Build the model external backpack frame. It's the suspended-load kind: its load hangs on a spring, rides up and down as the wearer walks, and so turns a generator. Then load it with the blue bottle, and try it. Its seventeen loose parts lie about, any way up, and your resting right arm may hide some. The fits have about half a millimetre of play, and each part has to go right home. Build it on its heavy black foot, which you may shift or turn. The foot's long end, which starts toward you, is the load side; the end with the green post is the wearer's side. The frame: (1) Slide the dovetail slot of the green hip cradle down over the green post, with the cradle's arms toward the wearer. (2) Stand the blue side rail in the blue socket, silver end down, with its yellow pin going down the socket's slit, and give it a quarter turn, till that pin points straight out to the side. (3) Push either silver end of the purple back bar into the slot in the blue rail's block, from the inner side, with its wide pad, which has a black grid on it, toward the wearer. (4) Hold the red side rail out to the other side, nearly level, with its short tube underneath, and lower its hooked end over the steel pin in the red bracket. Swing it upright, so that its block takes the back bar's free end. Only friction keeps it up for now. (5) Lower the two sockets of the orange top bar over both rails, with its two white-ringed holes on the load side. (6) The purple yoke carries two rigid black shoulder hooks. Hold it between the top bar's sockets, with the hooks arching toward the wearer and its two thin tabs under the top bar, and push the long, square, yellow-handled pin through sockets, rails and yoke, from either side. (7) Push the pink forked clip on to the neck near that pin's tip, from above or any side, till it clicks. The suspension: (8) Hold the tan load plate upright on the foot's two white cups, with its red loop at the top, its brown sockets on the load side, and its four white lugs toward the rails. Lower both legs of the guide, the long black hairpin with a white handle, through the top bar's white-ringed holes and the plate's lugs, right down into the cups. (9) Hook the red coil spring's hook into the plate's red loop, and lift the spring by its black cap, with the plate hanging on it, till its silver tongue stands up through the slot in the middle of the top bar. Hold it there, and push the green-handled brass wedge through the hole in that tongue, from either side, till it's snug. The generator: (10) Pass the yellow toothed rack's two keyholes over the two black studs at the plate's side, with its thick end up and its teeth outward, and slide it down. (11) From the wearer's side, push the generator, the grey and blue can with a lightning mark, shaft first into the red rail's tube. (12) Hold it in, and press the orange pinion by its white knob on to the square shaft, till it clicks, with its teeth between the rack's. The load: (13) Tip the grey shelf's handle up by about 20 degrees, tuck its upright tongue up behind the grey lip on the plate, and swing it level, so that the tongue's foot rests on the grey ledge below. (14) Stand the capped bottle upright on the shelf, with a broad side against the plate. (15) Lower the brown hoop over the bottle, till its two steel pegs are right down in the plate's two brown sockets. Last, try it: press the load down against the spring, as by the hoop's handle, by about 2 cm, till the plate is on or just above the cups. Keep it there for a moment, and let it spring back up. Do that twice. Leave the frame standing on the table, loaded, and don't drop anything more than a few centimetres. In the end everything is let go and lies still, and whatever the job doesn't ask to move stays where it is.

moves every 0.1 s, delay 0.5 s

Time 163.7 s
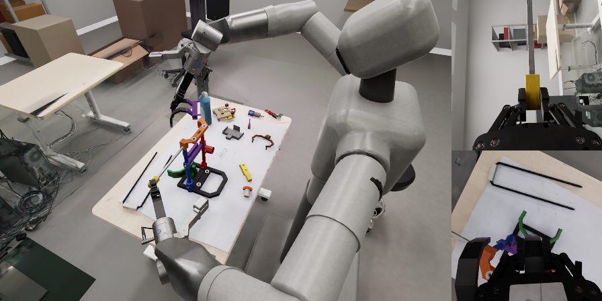C544 R451624432449585489494509599020e560563464 L446649367462499593498600500016e520599269

R502523504502509501490e495528503
R504520499500506501490
R505517499500505501490
R505515502501505500490e499522503
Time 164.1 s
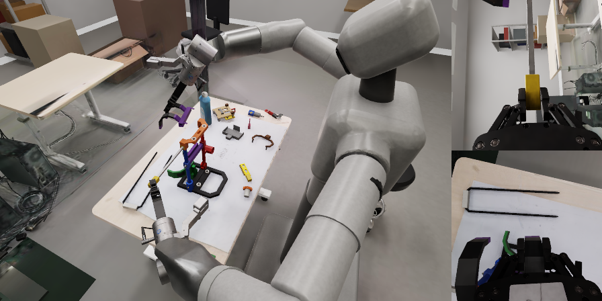C544 R445632439444582506518505598020e555576466 L446649367462499593498600500016e520599269

R505513503501504500490e499525502
R504512498499503500490
R503509500500503500490
R503507501501503500490
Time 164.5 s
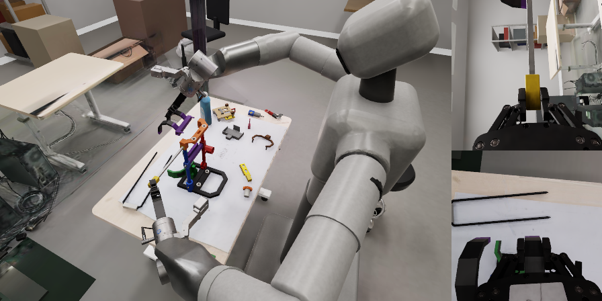C544 R445640441443581516531503595020e553584466 L446649367462499592498600500016e520599269

R503508499e499515500
R503509499500502500490e500517500
R503508497
R502504499
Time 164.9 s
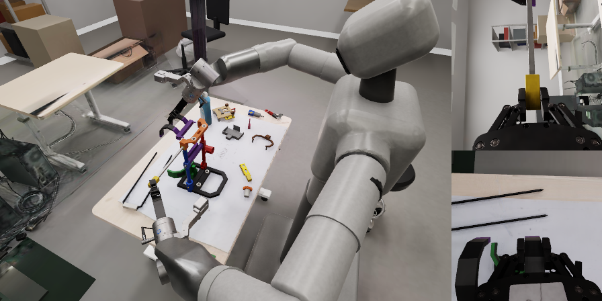C544 R446645442443580521536502593020e553591467 L446649367462499592498600500016e520599269

hold
hold
hold
R503500500
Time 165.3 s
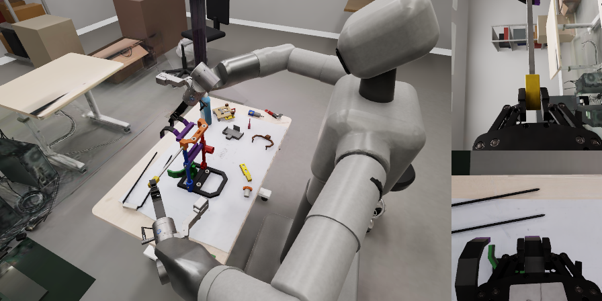C544 R447647442444579523539501592020e552595467 L446649367462499592498600500016e520599269

R505500499
R506500498
R504500498
hold
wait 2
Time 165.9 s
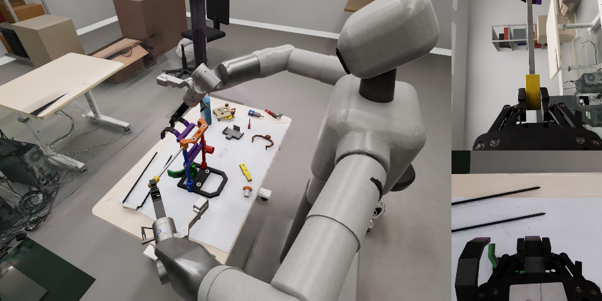C544 R448648442444579523540501592020e553595467 L446649367462499592498600500016e520599269

R504501499
R508501498
R509501497
R507501497
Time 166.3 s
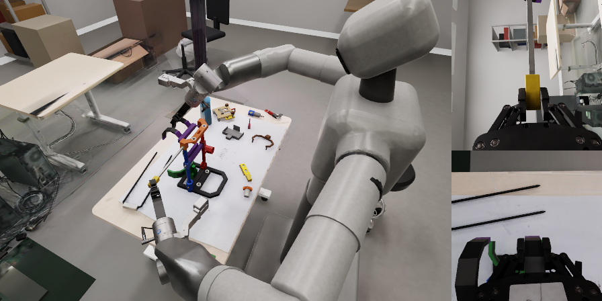C544 R449648441444579523540501592020e553595468 L446649367462499592498600500016e520599269

R506500497
R506500497
R506500497
R506500497
R504500499
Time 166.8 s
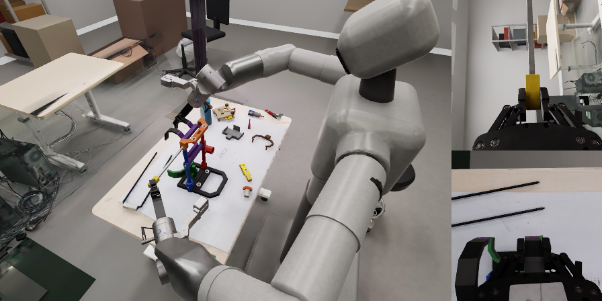C544 R451648441444579523540501592020e554596469 L446649367462499592498600500016e520599269

hold
hold
hold
hold
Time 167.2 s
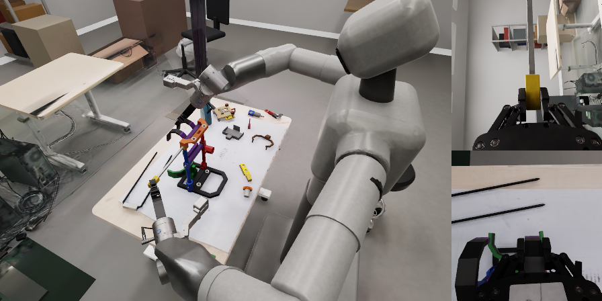C544 R454648439444579523540501592020e555596470 L446649367462499592498600500016e520599269

L501500502
L502500503
L503500505
L503501505
L503501506
L503500506
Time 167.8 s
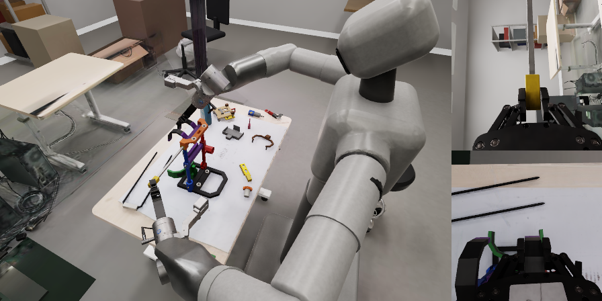C544 R454648439444580523540501592020e555596471 L445649367462499592498600500016e520599269

L503500505
L502500505
L502500504
L502500503
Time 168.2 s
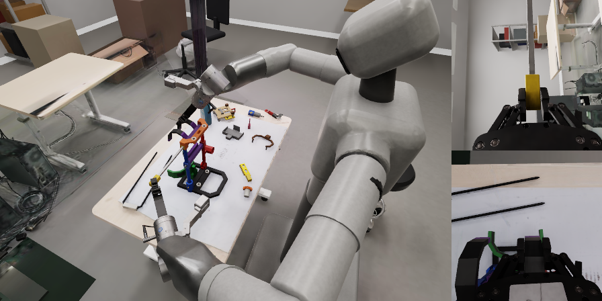C544 R454648439444580523540501592020e555596471 L446649368462499592498600500016e520599269

L502500502
L502500502
L502500502
L501500502
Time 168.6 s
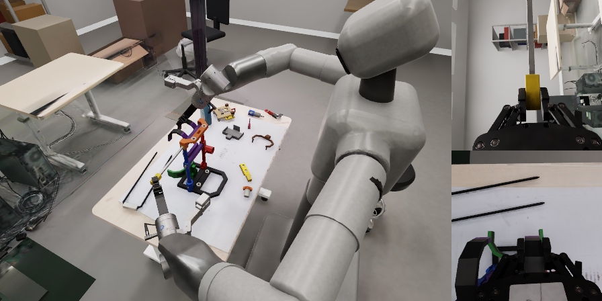C544 R455648439444580523540501592020e555596471 L447649370462499592498600500016e520599269

L501500502
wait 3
L503500506500500500505
L506500512
L507500515
L506501514
L506500513
L506500513
L506500513
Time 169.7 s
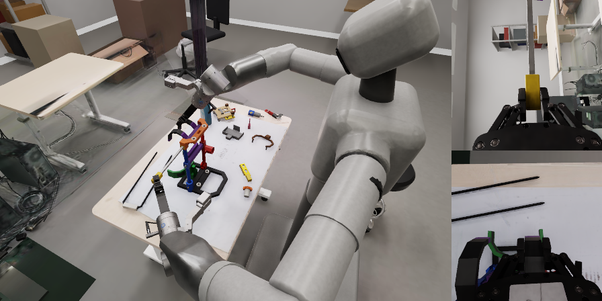C544 R455648439444580523540501592020e555596471 L448649372462499592498600500016e519599270

L507500514
L507500514
L507500514
L506500512
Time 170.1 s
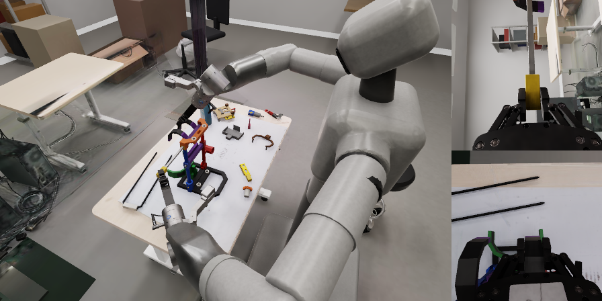C544 R455648439444580523540501592020e555596471 L450649378462499592498600500016e518600271

L505500510
L504500509
L502500505
L502500504
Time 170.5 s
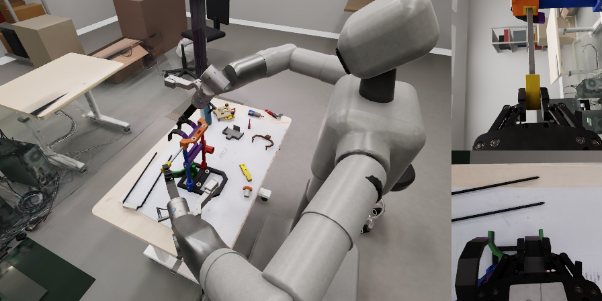C544 R455648439444580523540501592020e555596471 L452649383462499592498600500016e516600272

L502500505
L503500507
L503500507
L502500504
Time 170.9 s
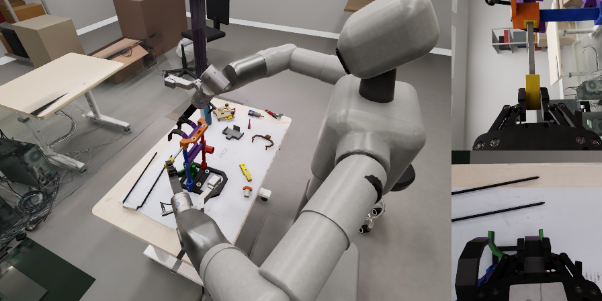C544 R455648439444580523540501592020e555596471 L454649387462499592498600500016e515601274

hold
hold
hold
hold
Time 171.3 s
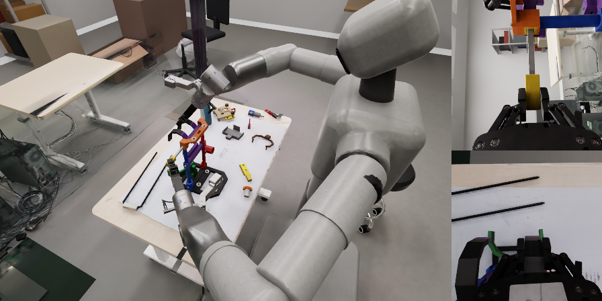C544 R455648439444580523540501592020e555596471 L455649389462499592498600500016e514601274

R500500500501500499514
R500500500501500499512
R500500500500500500510
hold
R501502500
R501502500
